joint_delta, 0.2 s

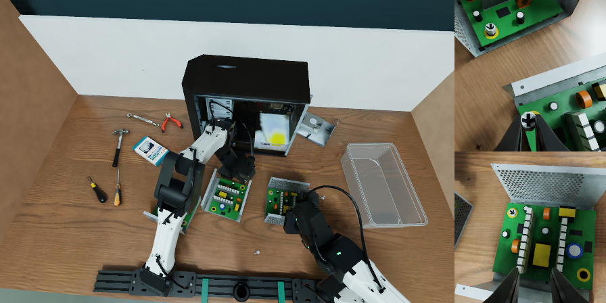R joints 36 49 27 -30 17 30, 227 -149 124, 66 11 -74, 3 -99 -12, 23. L joints -21 134 107 -75 39 108, 345 12 77, -36 -53 -77, -83 55 1, 10. Camera 6 48 870, 50 3 -87, 6 -100 0

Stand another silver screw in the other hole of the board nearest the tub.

R364591523519560562501 L500500495500499501494
